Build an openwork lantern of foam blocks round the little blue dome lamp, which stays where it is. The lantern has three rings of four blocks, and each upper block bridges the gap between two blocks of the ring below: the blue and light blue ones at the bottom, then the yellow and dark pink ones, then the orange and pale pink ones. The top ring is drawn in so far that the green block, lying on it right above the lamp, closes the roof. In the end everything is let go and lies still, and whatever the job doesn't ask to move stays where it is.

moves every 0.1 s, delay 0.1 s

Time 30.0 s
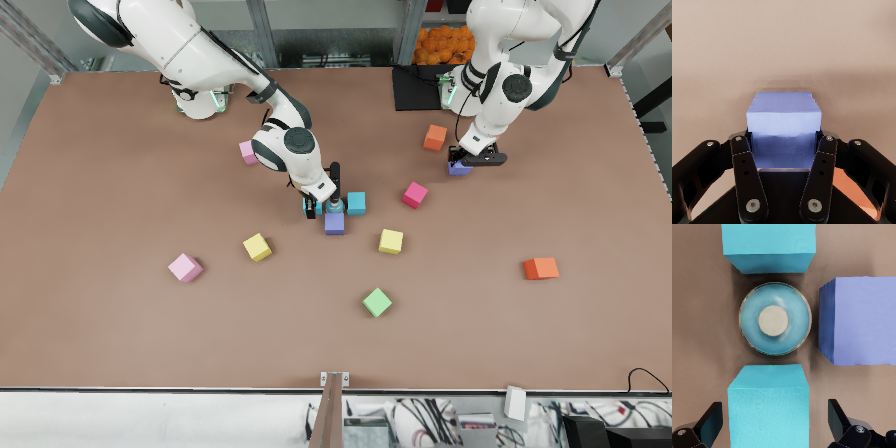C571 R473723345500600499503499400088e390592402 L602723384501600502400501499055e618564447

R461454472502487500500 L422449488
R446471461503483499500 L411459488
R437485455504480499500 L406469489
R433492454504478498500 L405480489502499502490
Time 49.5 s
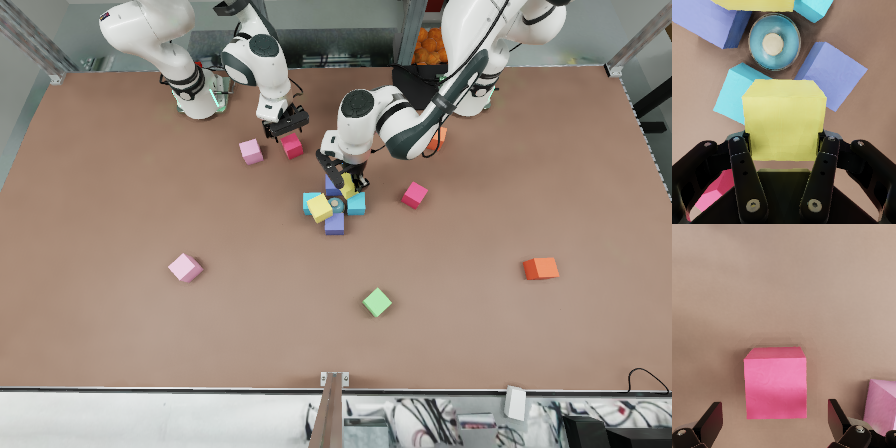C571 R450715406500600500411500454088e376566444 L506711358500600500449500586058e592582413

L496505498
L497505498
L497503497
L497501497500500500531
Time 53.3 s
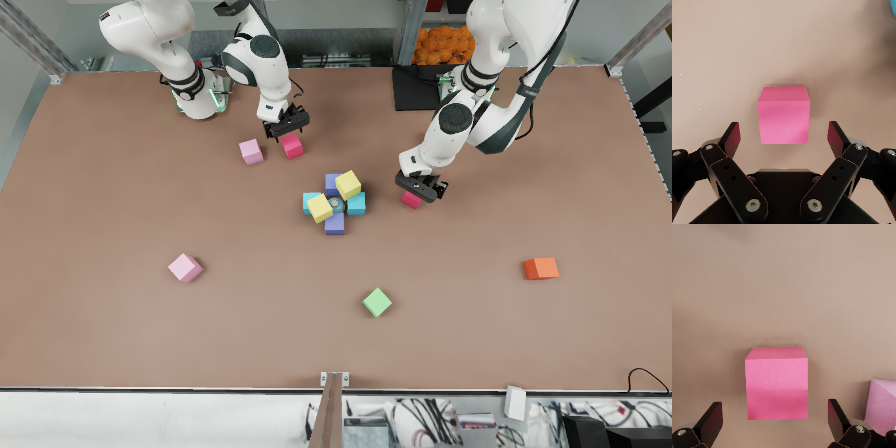C571 R450715406500600500411500454088e376566443 L559715352501600501417501556089e609571426

L503501502
L502499502
L500498501
L499497501
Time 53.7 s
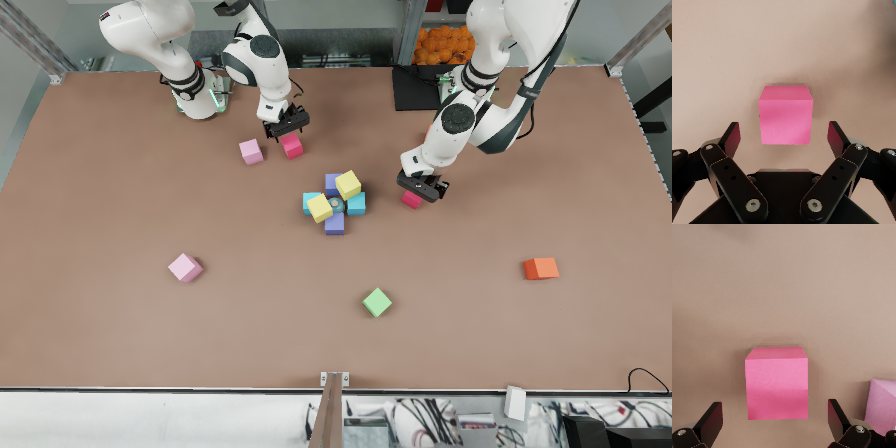C571 R450715406500600500411500454088e376566443 L560716353501600500417500555089e609571426

L499497501
L500497501
L500497501
L500497501
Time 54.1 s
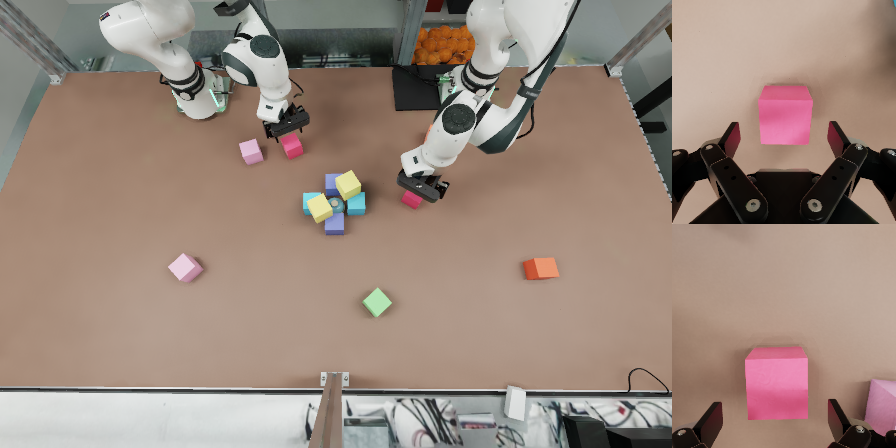C571 R450715406500600500411500454088e376566443 L560716353500600500416500555089e609571426

L500497501
L500498501
L500499502
L500499502
L500500502
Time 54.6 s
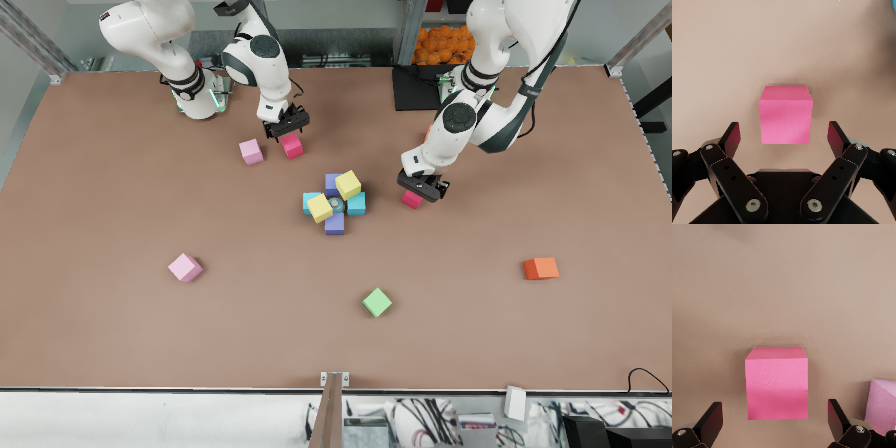C571 R450715406500600500411500454088e376566443 L560715353500600500416500554089e609570426

hold
hold
hold
hold
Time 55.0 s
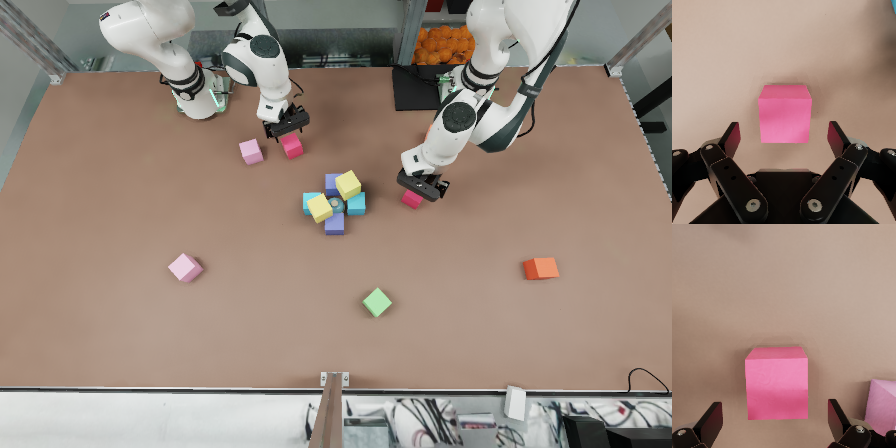C571 R450715406500600500411500454088e376566443 L560715353500600500416500555089e609570426

L498510498
L497521495
L496530495
L496539494
L499540495
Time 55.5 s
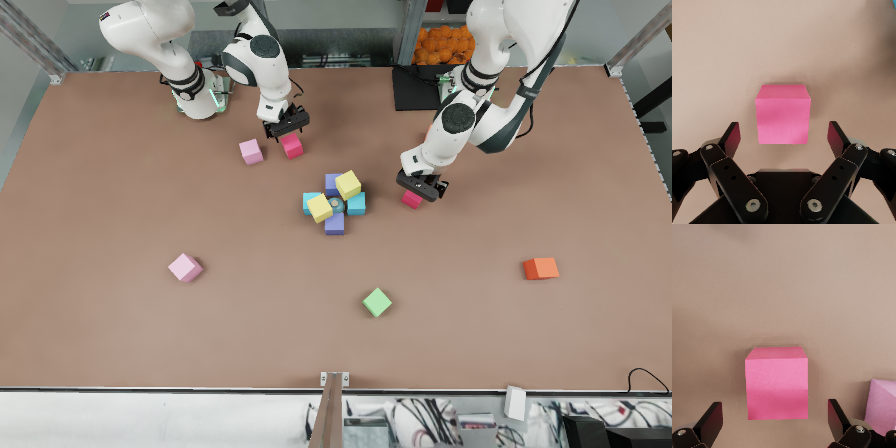C571 R450715406500600500411500454088e376566443 L560717354500600500417499556089e609571425

L501537497
L500528496
L500519495
L499513494
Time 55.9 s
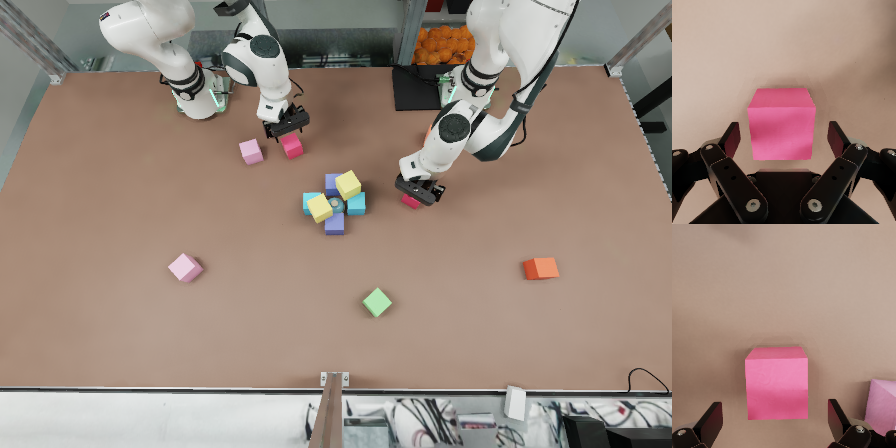C571 R450715406500600500411500454088e376566443 L560724355499600502417498556089e608574420

L499510493
L499510493
L499510493
L499510494
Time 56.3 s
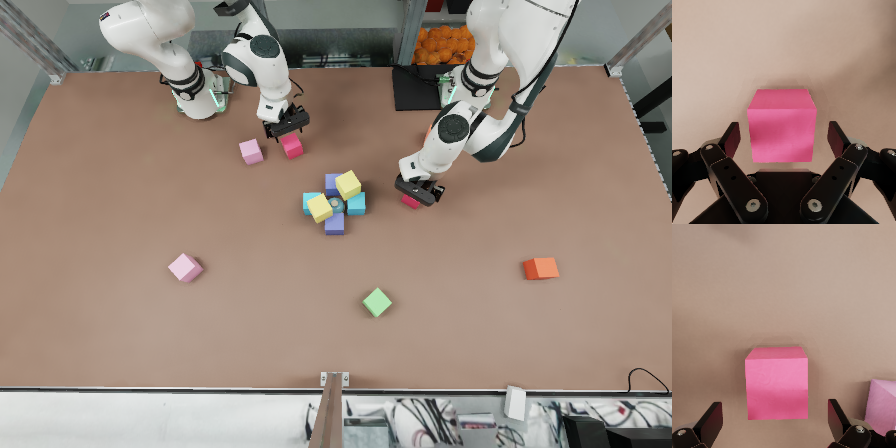C571 R450715406500600500411500454088e376566443 L560725355499600501417499556089e608574419

L498508495
L498506496500500500460
L498502496500500500460
L499500497500501500460
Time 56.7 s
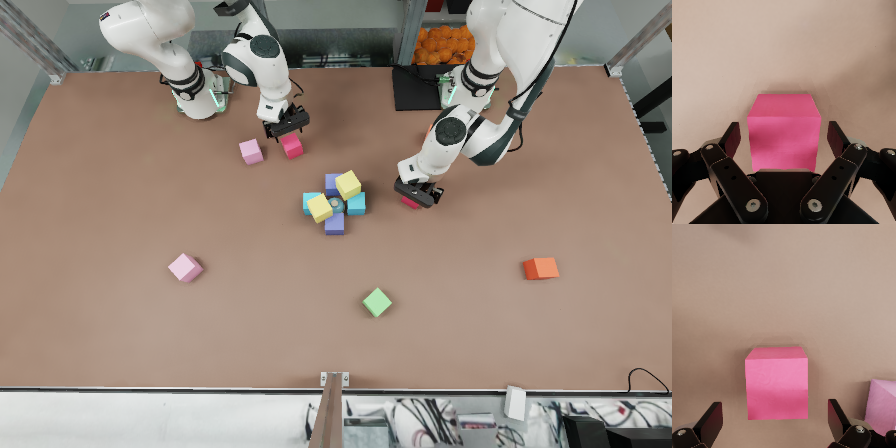C571 R450715406500600500411500454088e376566443 L560727354500600500417500555081e607575417

L500498499500501500460
L501498500500500500460
L501498501500500500460
L501498502500500500460
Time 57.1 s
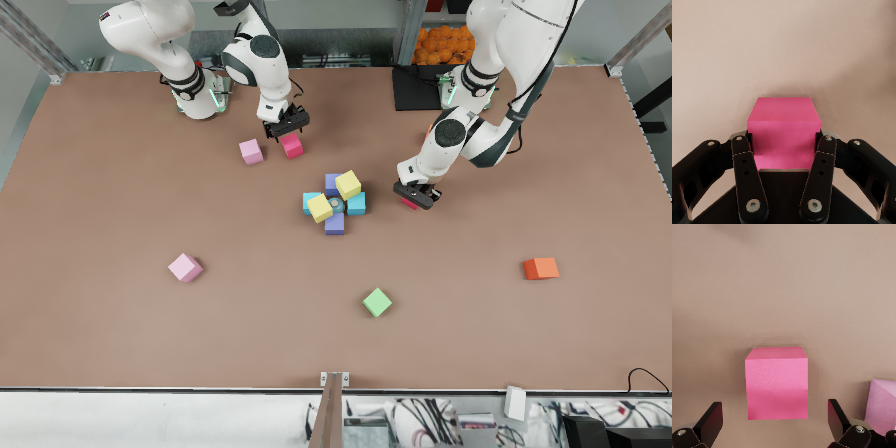C571 R450715406500600500411500454088e376566443 L559728353500600500417500555054e607576416

L501498502500500500460
L501498502
L501498502
L501498502
L501498502
L502487503
L502475505
L490457501500492500490
L480441497500484500490
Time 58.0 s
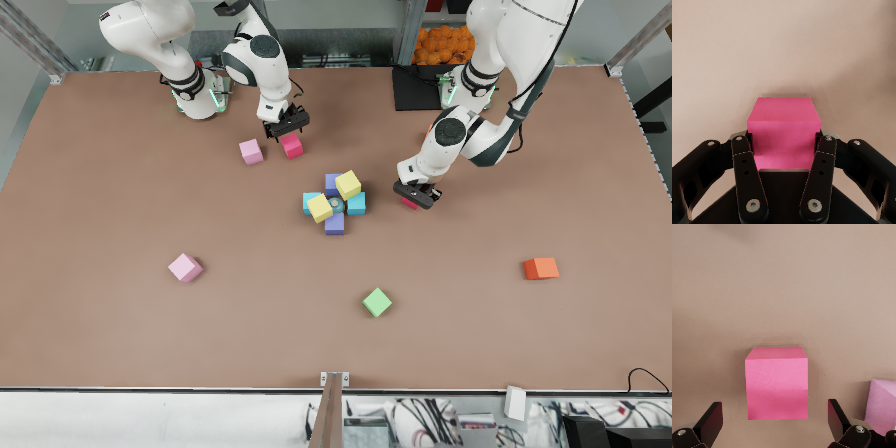C571 R450715406500600500411500454088e376566443 L559726352500600500416500555054e607575418

L461435487500473500490
L445436480501465500490
L433443477501459501490
L427450476502455502490
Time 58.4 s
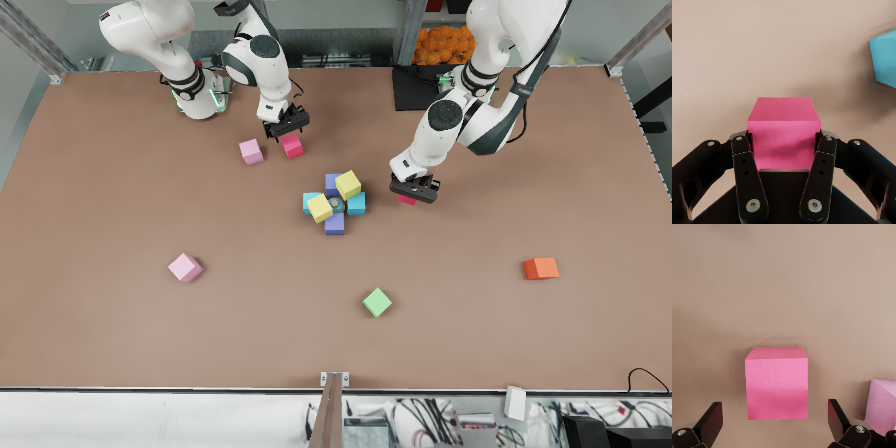C571 R450715406500600500411500454088e376566443 L549708348501600497405502530054e606571425

L425458474503453502490
L424465471504453503490
L424482468505456503490
L424497467505459503490
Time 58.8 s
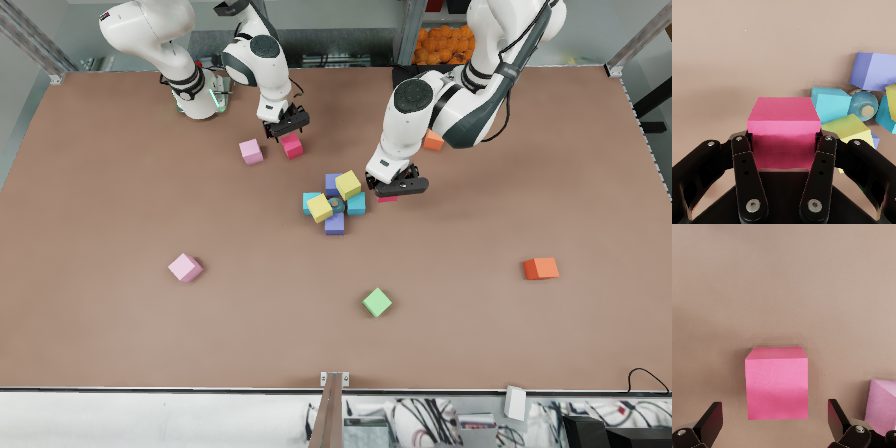C571 R450715406500600500411500454088e376566443 L529691341502600496401501483054e601574423

L432520471505469502490
L440536476504478501490
L456546482504487500490
L468547487502493499490
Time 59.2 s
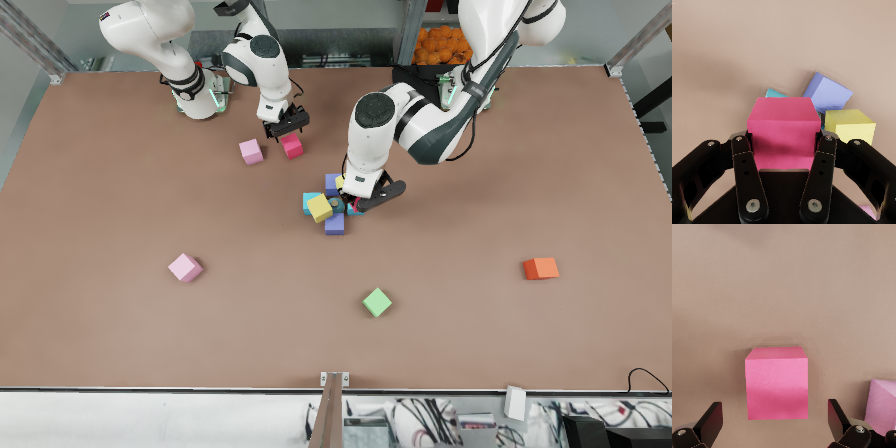C571 R450715406500600500411500454088e376566443 L512691335499600498411499454054e593581415

L479541490501497499490
L484533492
L490525496
L495519500
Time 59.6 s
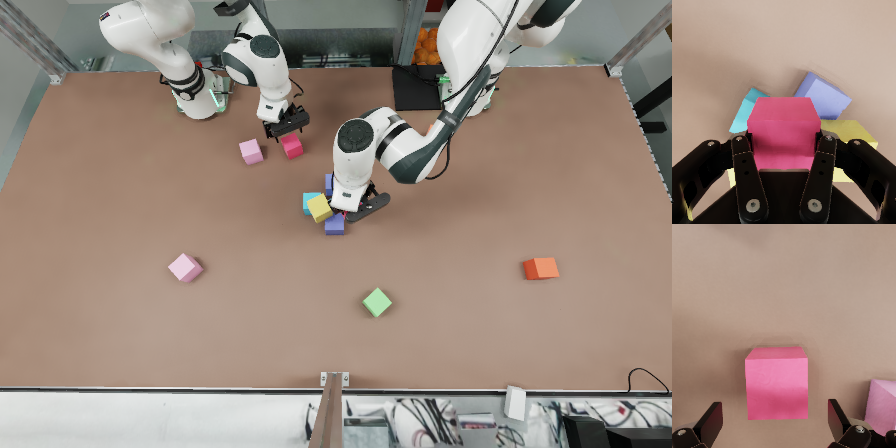C571 R450715406500600500411500454088e376566443 L504704334500600501414501450054e586590408

L497513500
L499509499
L499507498
L499506497
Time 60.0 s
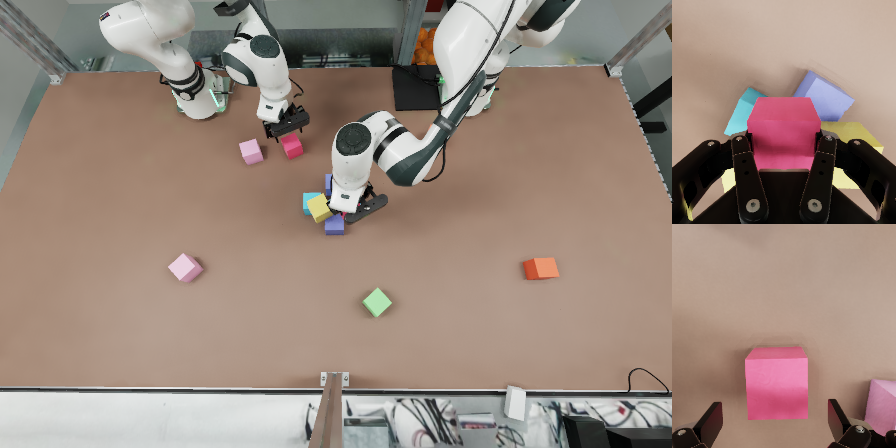C571 R450715406500600500411500454088e376566443 L504707334500600501414500450054e585591407

L499506498
L499506498
L499506498
L499505499
L499503499
hold
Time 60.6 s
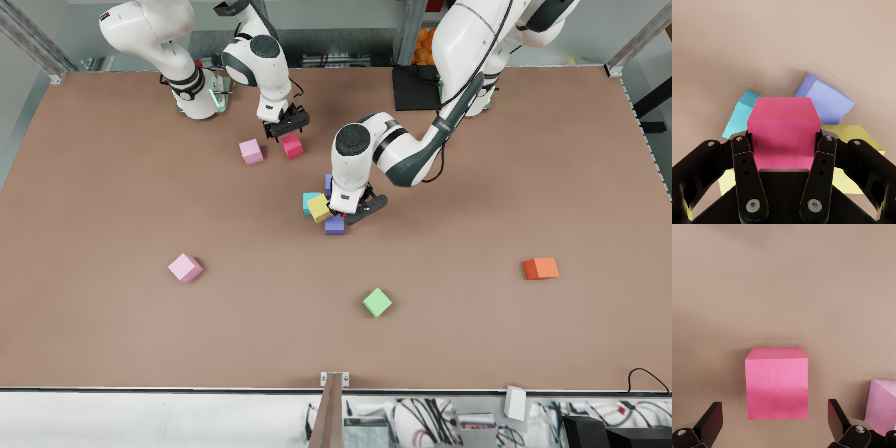C571 R450715406500600500411500454088e376566443 L504708334500600500414500449054e585592407

hold
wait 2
R502510498 L498503499
R504521496 L497508498
R504530497 L498511499
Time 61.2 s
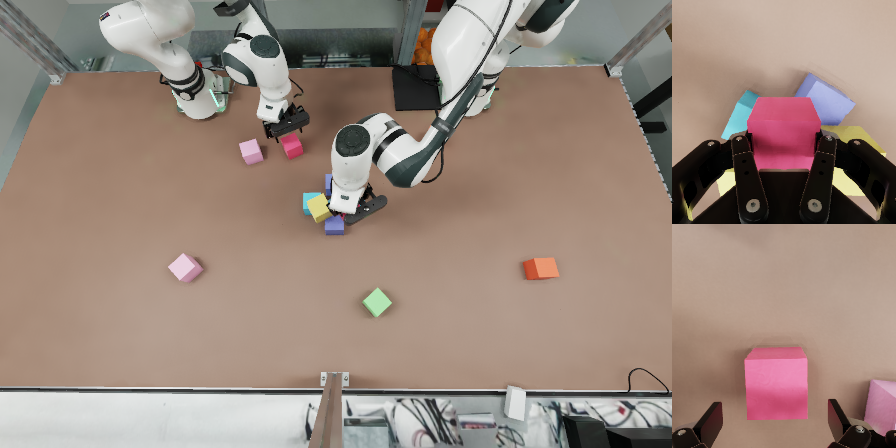C571 R450715406499600500412499453088e377567442 L504709334500600500414500449054e585592407

R506538499 L499514500
R506536503 L499510500
R505531505 L500506500
R507520506 L500502500
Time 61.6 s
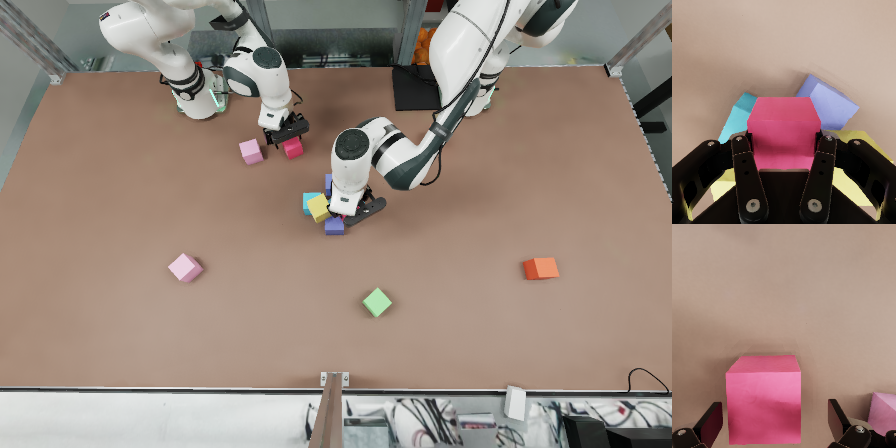C571 R449722405498600499412498453088e380569436 L503712334500600500414500449054e584593406

R508511506
R509505505
R509503505
R508503504
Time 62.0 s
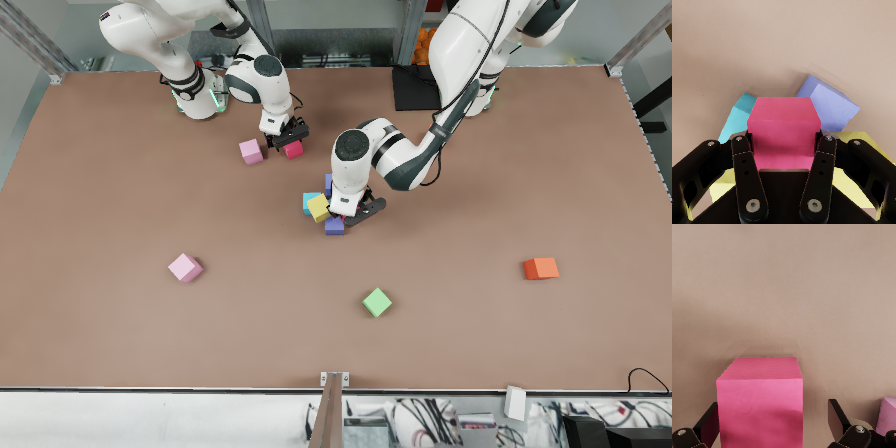C571 R449727405499600501412499453088e382571431 L503712334500600500414500449054e584593406

R507503504
R506503504
R504503503
R502503501500500500460 L500500500500500500535
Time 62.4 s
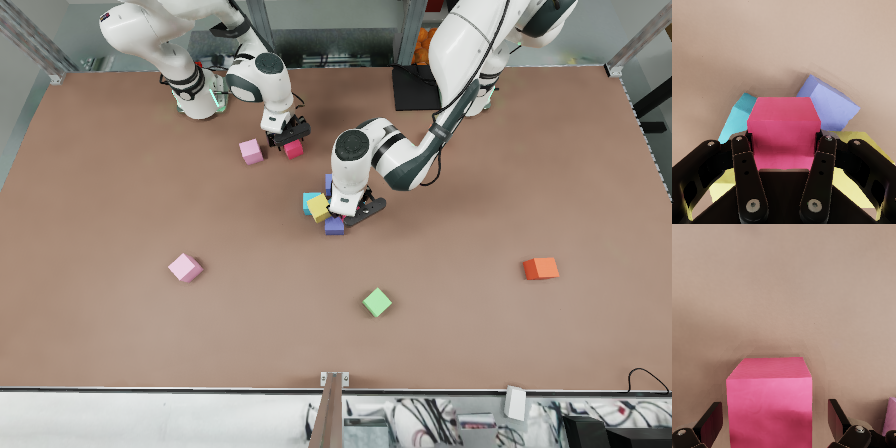C571 R450727406499600500411500454088e382571431 L503712334500600500414500449054e584593406

R501502500500500500460 L500500500500500500535
R500501499500500500460 L500500500500500500535
R500500500500500500460 L500500500500500500528
R500499500500500500460 L500500500500500500515
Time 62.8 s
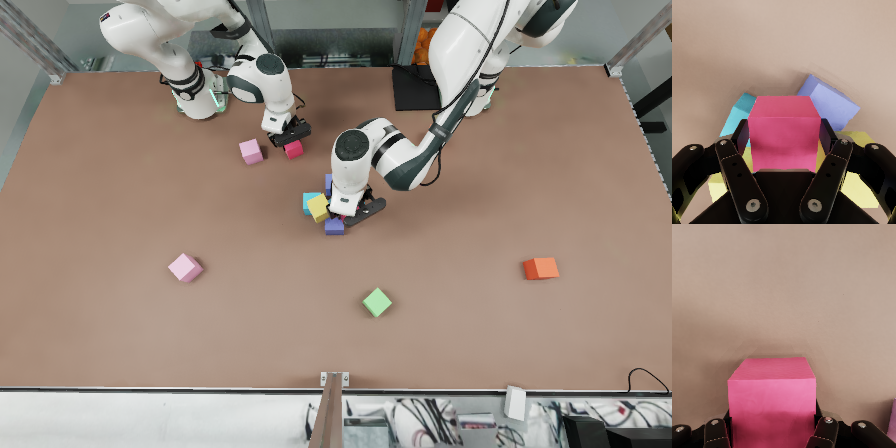C571 R450728406500600500411500454055e383571431 L503712334500600500414500449080e584593406

R499499500500500500460
R499499500500500500460
R499499500500500500460
hold
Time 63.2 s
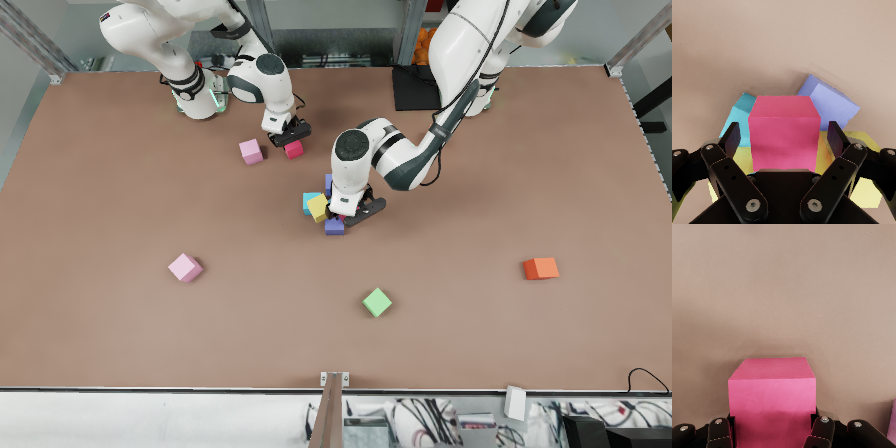C571 R451728406500600500411500454053e383571431 L503712334500600500414500449088e584593406

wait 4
R498486500 L503488503
R497473499 L506475506
R504455485 L511459504
R509440468499498501490 L517446504501501500500
R520435447498497501490 L534452497502503499500
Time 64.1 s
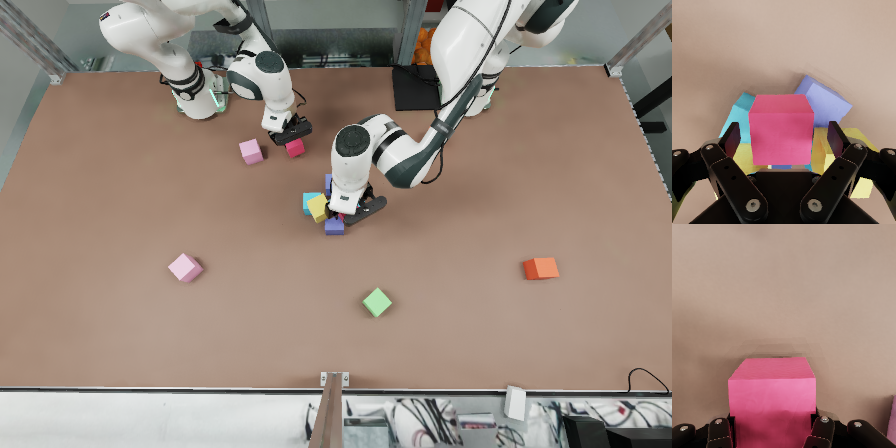C571 R453723405501600502411501454053e381570433 L503707333500600498414499449088e585591407

R529437435498497501490 L549464490503504500500
R535444430 L569483487504506500500
R537452429502497501490 L582498486505507501500
R537461430503497501490 L589505489505508502500
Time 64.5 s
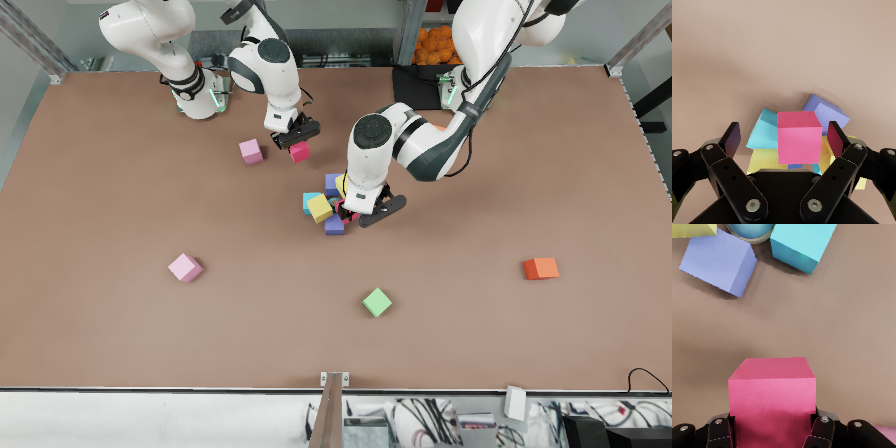C571 R461703386500600497412499453053e378568436 L517697326502600496412500452088e591586410

R537470432503496501490 L589506490504509503500
R536491442503496501490 L587504491503509503500
R534507452503496501490 L585502492503509503500
R531527465504497501490 L583501492503510503500
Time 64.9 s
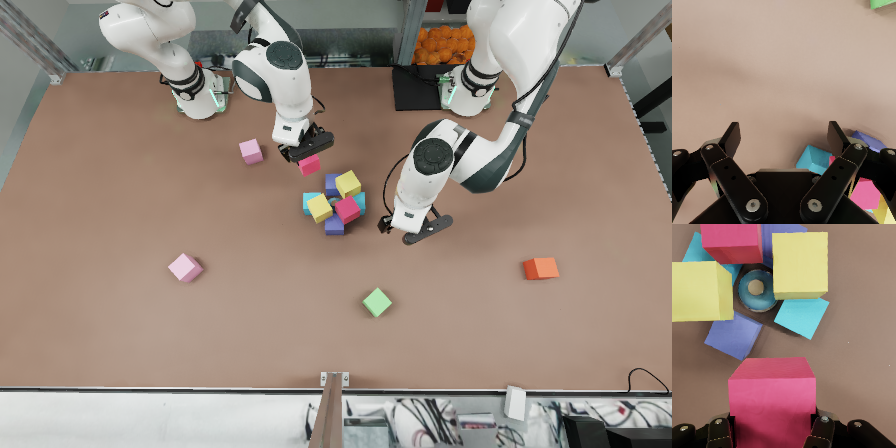C571 R470692369501600497413499451053e380571429 L541700318503600498410502457088e600582409

R530539474503498501490 L581501491502510503500
R525540484503498502490 L581502490502510504500
R521537490 L580503490502510504500
R515528496 L579503489502510504500
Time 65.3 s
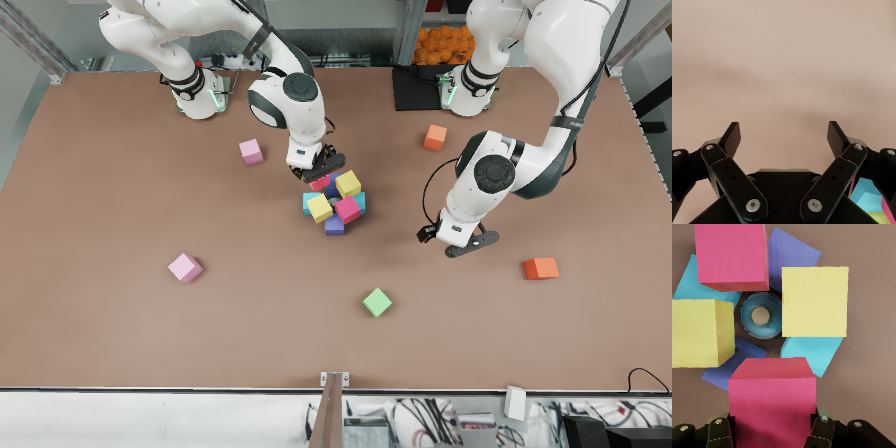C571 R478702360500600500414500450053e387580416 L572702310504600499406503466088e609580409

R508521499 L578503488502510504500
R504511499 L577503487502510504500
R503504498 L576504485501510505500
R502500498 L575506482501510505500
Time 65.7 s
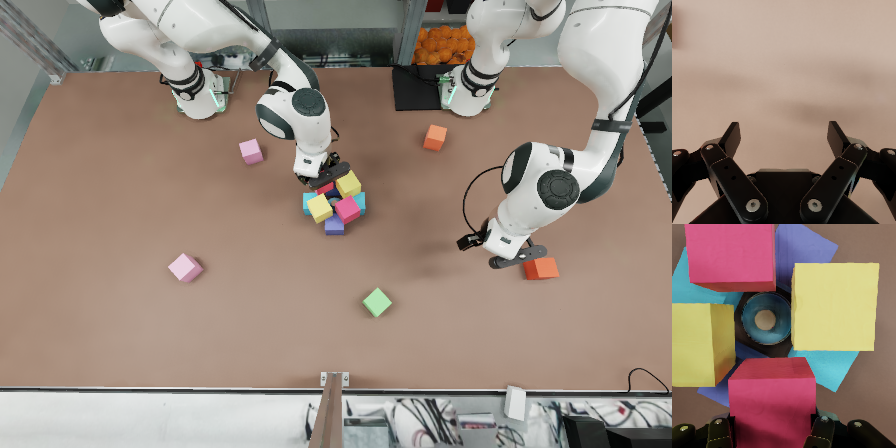C571 R480709360500600502414501449053e390584412 L599704304504600499403504475088e617580408

R503500498 L574508479501510505500
R502500498 L573510475501509505500
R502500498 L572512473501509505500
R502500499 L570513472502508505500
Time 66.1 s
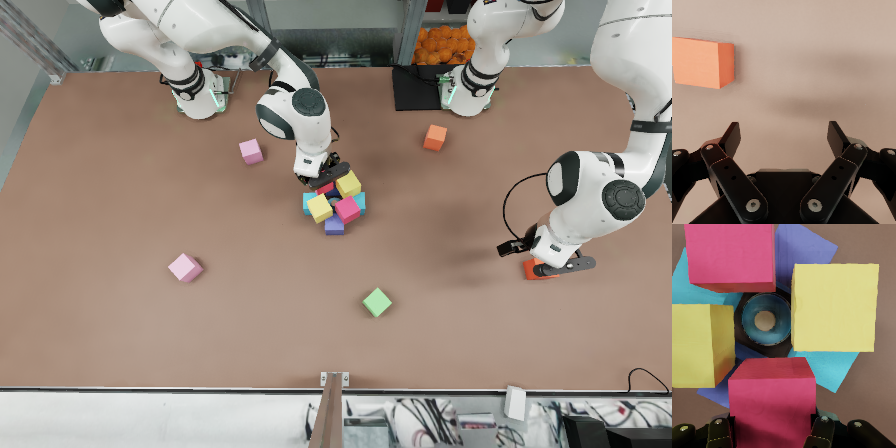C571 R480709359500600501414500449053e390584412 L626704299505600499401504484088e625582406

R502500499 L569514472502508505500
L557518476502507505500
L546523478502507506500
L527525485502505506500
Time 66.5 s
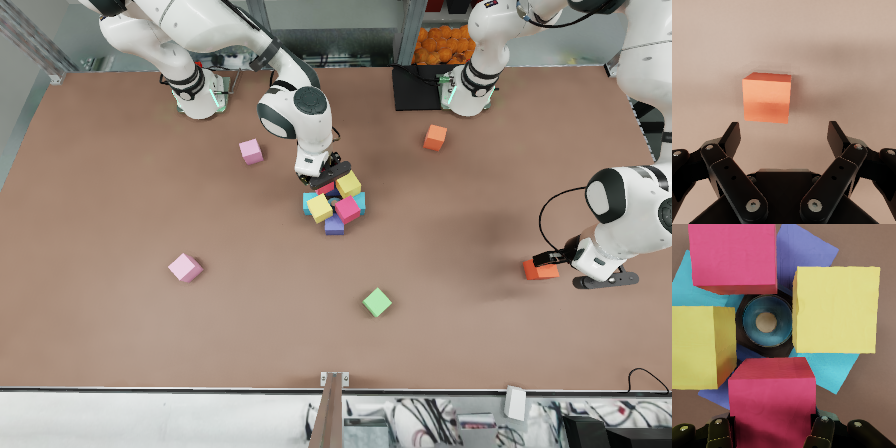C571 R480709359500600500414500449053e390584412 L648707293505600498401505489088e632588401

L513525489502504506500
L501518494502503506500
L495510496501502505500
L494503498501502505500
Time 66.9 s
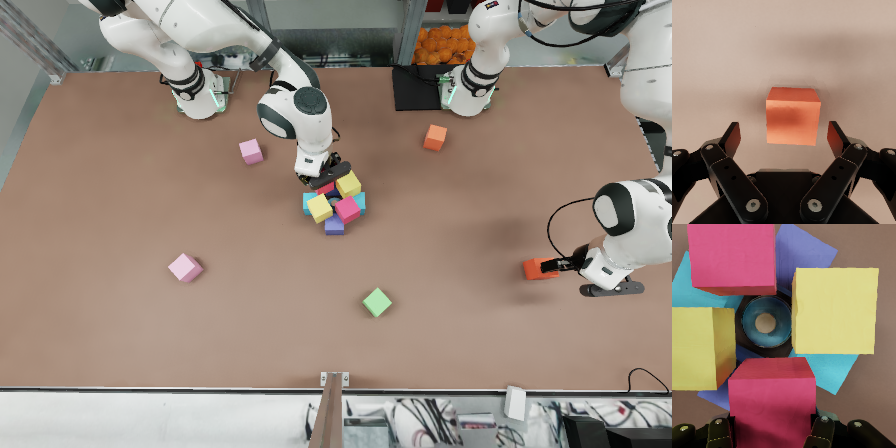C571 R480709359500600500414500449053e390584412 L657715289504600500400504492088e636594396

L494500499501502505500
L494499499501502505500
L493500500501502505500
L495501500501501504500
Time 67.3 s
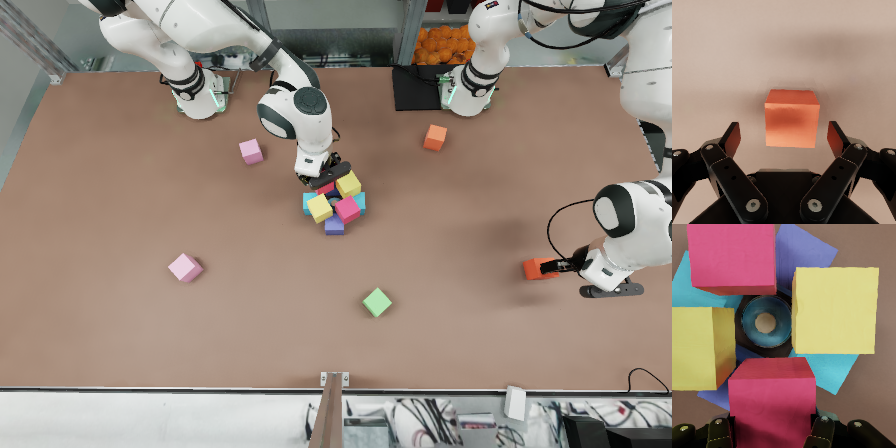C571 R480709359500600500414500449053e390584412 L656715289504600499400504493088e636595395

L497502500501501503500
L499502500
hold
hold
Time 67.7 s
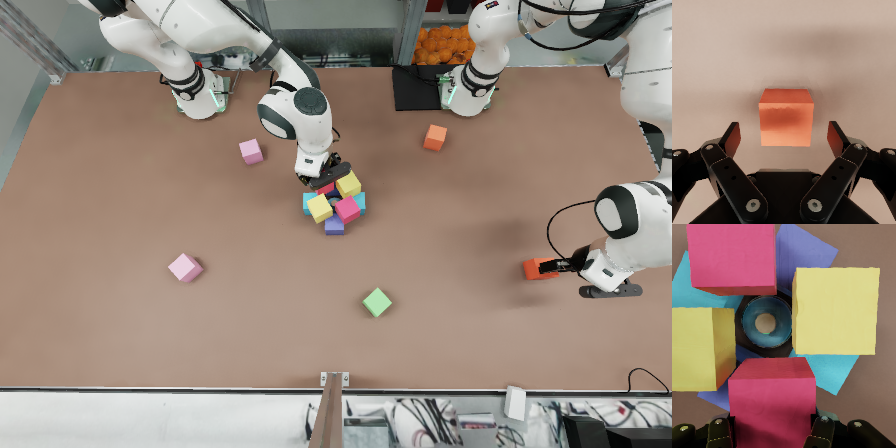C571 R480709359500600500414500449053e390584412 L655715289500600500400500494088e636595395

hold
hold
hold
L498499501
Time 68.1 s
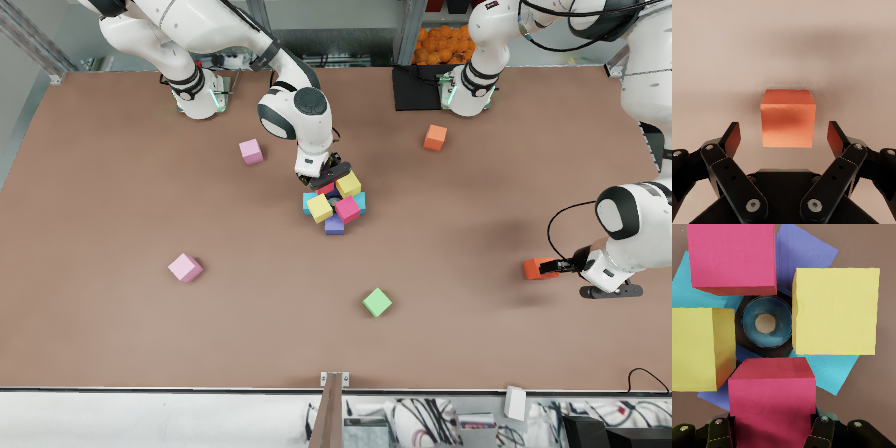C571 R480709359500600500414500449053e390584412 L655715289500600500400500494088e636596395

hold
hold
hold
hold
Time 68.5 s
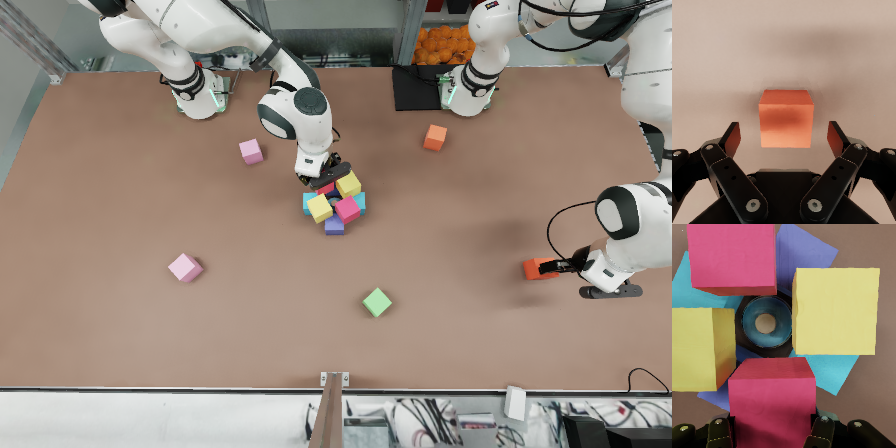C571 R480709359500600500414500449053e390584412 L655715289500600500400500494088e637596395

hold
R500504499 L501510497
R500509498 L502520493
R499512499 L502529493
R499514499 L502536492
R500510498 L501532495
R500506498 L501526499
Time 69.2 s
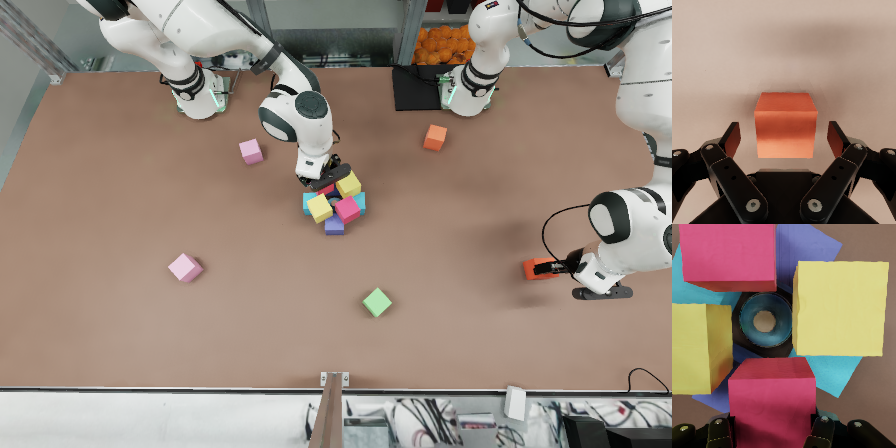C571 R480711360499600501414499449053e391585411 L655721289499600502400499494088e637599393

R500502497 L502515499
R500500497 L502506499
R500500497 L503502498
R500500497 L503500498
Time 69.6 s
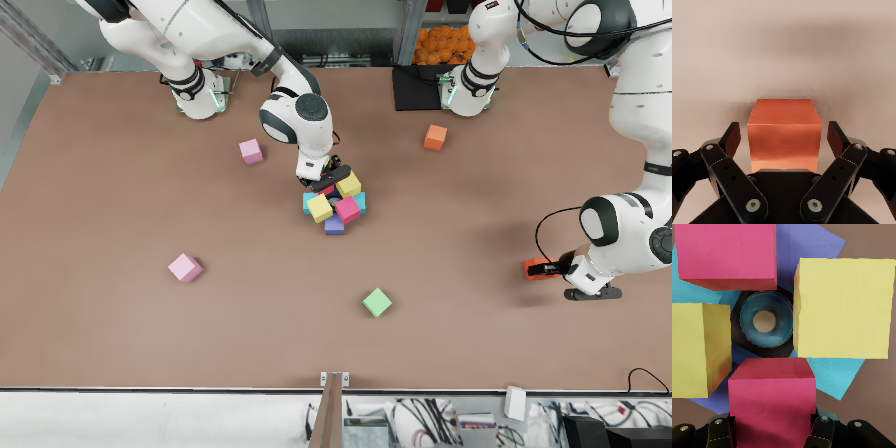C571 R480713360499600501414500449053e391586410 L654727289498600502400499494088e638602391

R499500498 L503500499
L503501499
L502501500
L502501501
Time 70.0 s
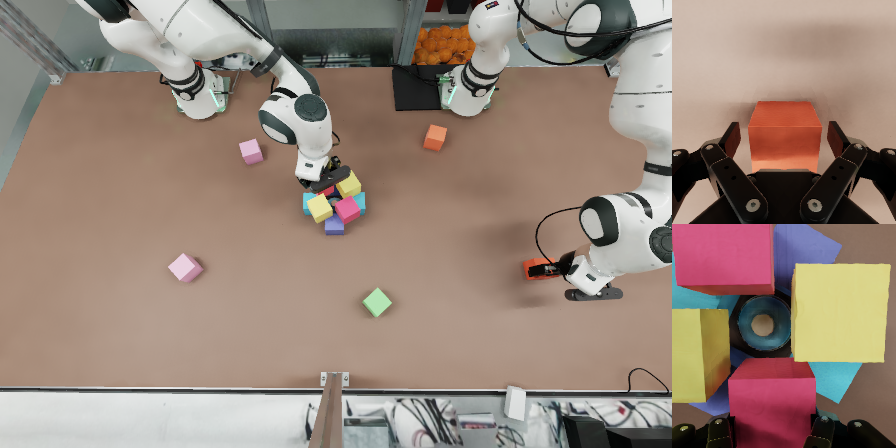C571 R480713359500600501414500449053e391586410 L654727288499600501400499494088e638602391

R499500501500500500535 L502500502500499499460
R499500501500500500535 L502499502500499499460
R499500501500500500535 L502499502500500499460
R499500501500500500528 L501498501500500499460
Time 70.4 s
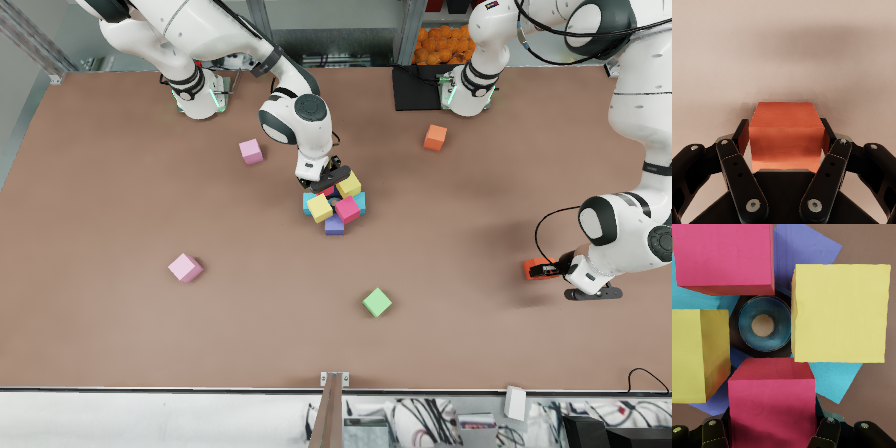C571 R480713359500600500414500449066e391586410 L655728289499600500400499494065e638602391

R499500501500500500517 L500498501500500499460
L500498501500500499460
L500498502500500499460
L500498502
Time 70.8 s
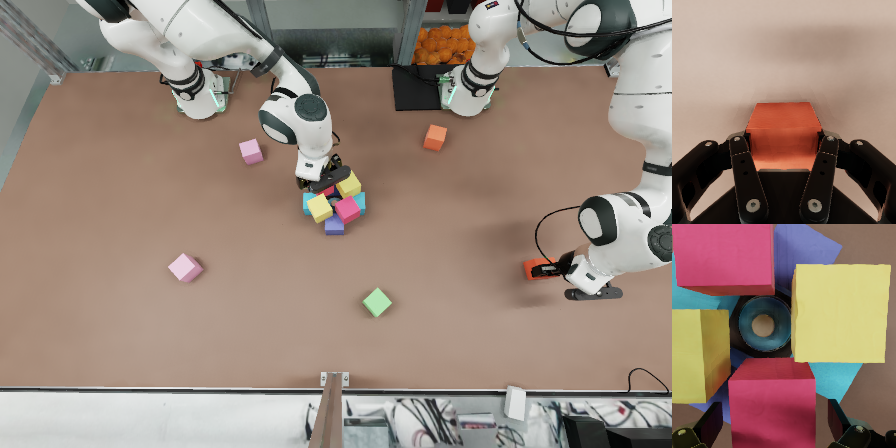C571 R480713359500600500414500449088e391586410 L655728289499600500400499494057e638601391

L500498501
hold
hold
hold
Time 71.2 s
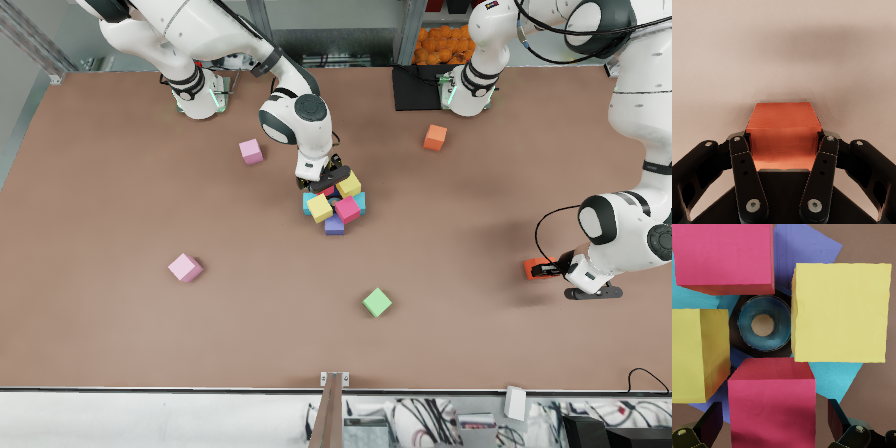C571 R480713359500600500414500449088e391586410 L655727289499600500400499494057e637601391

hold
R496487503 L498488505
R493475505 L495475509
R489459502 L480463511500499500490
